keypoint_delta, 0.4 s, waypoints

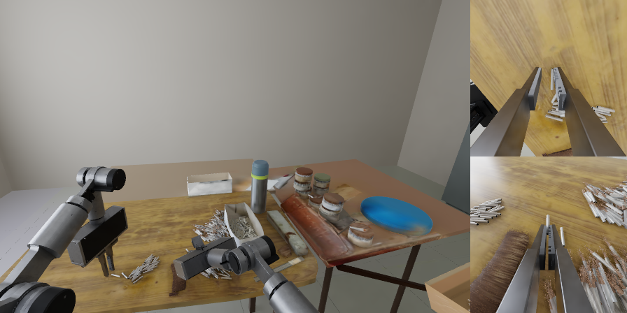R -140 546 582, -48 56 67, 81 -1 59, 3. L -375 552 520, -1 100 0, 25 0 97, 15. Base. Camera 581, 0 34 94, 100 -1 0

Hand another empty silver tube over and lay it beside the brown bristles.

R499499501504501503497501498 L502501502499499495501499504 B500500500
